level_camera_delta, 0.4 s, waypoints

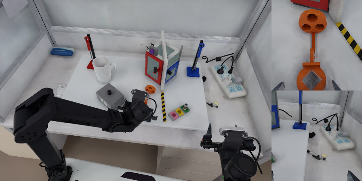R 316 608 300, 17 9 98, 98 -10 -16, 88. L 12 668 435, 28 57 78, 94 1 -34, 55. Camera 710, -2 78 62, 100 2 0

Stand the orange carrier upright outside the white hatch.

L506516510500502500499
